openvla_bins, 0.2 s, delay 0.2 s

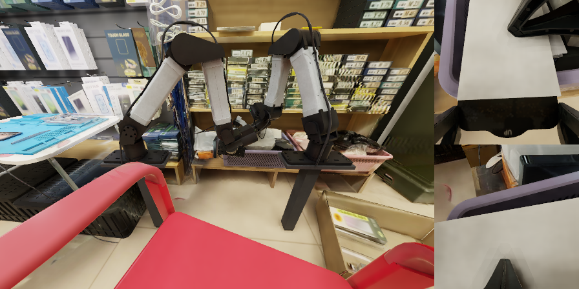R 102 -18 760, -70 50 51, 30 -44 85, 0. L 72 28 698, 13 14 98, 99 10 -14, 75. Camera 669, -1 -87 -50

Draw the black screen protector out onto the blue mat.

128 128 128 128 128 128 0 124 136 117 126 126 126 181
